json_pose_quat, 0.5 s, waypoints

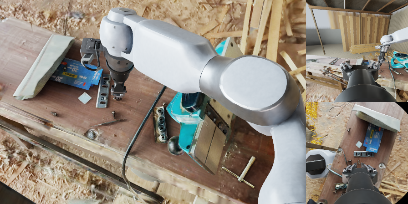R 601 26 26, 1 11 -99, 99 -14 0, 21. L 420 330 258, 93 -26 -25, -26 -96 0, 90. Camera 121 -26 941, 44 -4 -90, -10 -100 0
{"right": {"position": [0.601, 0.026, 0.026], "rotation": [0.037, -0.753, -0.656, -0.042], "gripper": 0.021}, "left": {"position": [0.420, 0.330, 0.258], "rotation": [0.081, 0.784, -0.106, 0.606], "gripper": 0.090}}

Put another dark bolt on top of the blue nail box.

{"right": {"position": [0.603, 0.023, 0.026], "rotation": [0.033, -0.753, -0.656, -0.038]}}
